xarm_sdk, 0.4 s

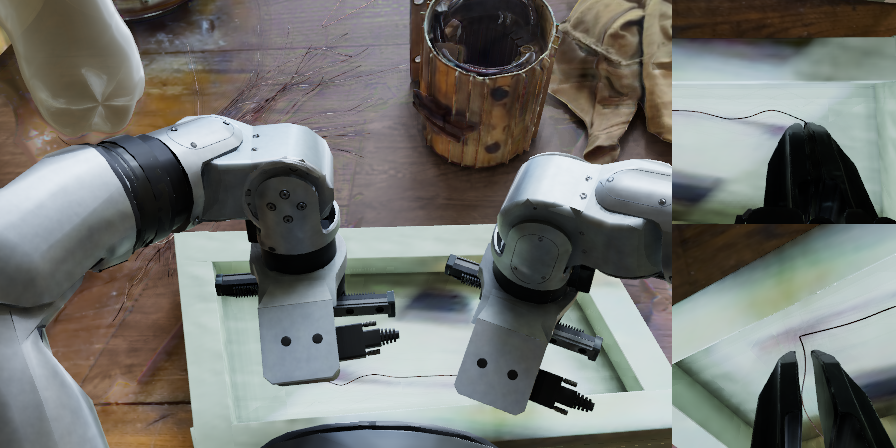R 220 -79 89, -17 5 -98, 35 94 -1, 9. L 206 64 107, -38 -1 -92, -8 100 2, 1. Camera -3 -1 712, 47 8 -88, 4 -100 -6
right.set_servo_cartesian([220.1, -79.0, 89.2, -179.2, -10.1, 159.3])
right.set_gripper_position(90)
left.set_servo_cartesian([206.3, 63.7, 107.4, 178.9, -22.4, -175.1])
left.set_gripper_position(8)

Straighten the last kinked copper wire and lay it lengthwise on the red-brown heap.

right.set_servo_cartesian([221.2, -79.0, 89.2, -179.2, -10.1, 158.8])
right.set_gripper_position(0)
left.set_servo_cartesian([206.2, 65.3, 107.1, 178.5, -22.4, -175.0])
left.set_gripper_position(0)
